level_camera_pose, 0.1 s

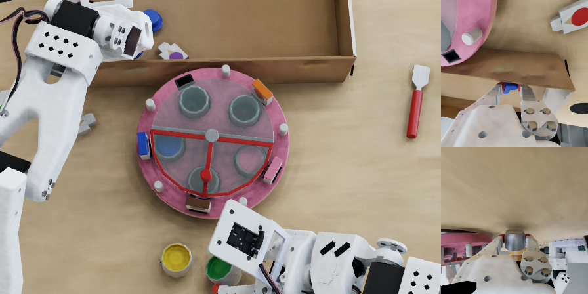R 14 682 188, -73 63 28, -36 0 -93, 27. L -93 659 417, 15 89 43, -99 17 0, 18. Camera 700, 1 91 42, 100 -1 0
R504670297427563528464500407027 L477665354515589543401517500018

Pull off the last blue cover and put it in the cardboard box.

R503670297427563528464500407016 L476665355515589543401517500004
